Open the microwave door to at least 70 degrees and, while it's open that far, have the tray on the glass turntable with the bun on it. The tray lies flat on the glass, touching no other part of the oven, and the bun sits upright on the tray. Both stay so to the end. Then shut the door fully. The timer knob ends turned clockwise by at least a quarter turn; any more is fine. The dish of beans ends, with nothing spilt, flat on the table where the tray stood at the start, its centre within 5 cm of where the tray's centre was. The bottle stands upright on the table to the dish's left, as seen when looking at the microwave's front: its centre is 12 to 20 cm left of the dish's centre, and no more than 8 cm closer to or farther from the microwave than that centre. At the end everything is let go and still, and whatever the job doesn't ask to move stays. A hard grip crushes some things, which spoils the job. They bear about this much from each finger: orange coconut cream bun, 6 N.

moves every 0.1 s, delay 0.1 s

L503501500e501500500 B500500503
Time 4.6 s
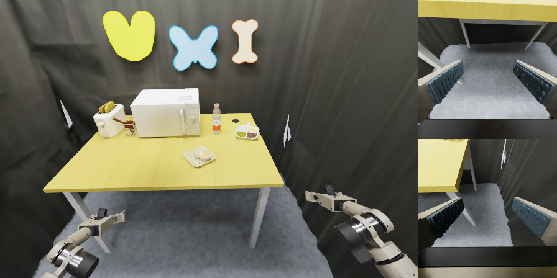C534 R614662378505561579600498496076e618637255 L392685371499560580600498503076e388642243 E500534

L511503500e504500501
L522506500499501501500e507501502
L533507499499503501500e511501503
L543506500500503501500e514501504
L553503500501504501500e517501505
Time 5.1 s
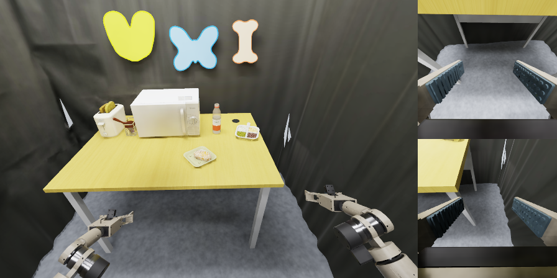C534 R614662378505561579600498496076e618637255 L403687371500561579600500501076e392642244 E500534

L562498500502505501500e519501505
L570492499504505501500e521500506
L577484498507507501500e523499506
L583476496509508500500e524498506
L588468494511509499500e525497506
